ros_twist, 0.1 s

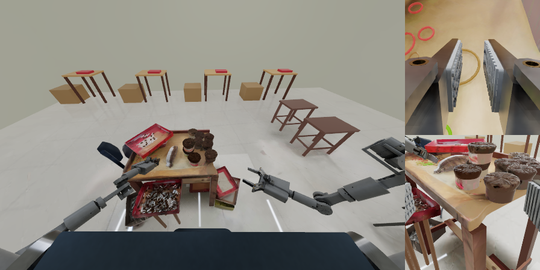R 396 -243 159, 56 81 -14, 82 -57 0, 78. L 583 348 33, 80 -16 -58, -20 -98 0, 17. Base. Camera 57 2 745, 75 0 -66, 0 -100 0

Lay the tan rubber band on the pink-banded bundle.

right_twist: {linear: {x: 0.000, y: 0.000, z: 0.000}, angular: {x: 0.00, y: 0.00, z: 0.00}}
right_gripper: {position: 0.081}
left_twist: {linear: {x: -0.004, y: 0.001, z: -0.014}, angular: {x: 0.00, y: 0.02, z: 0.01}}
left_gripper: {position: 0.019}
cmd_vel: {linear: {x: 0.000, y: 0.000}, angular: {z: -0.02}}
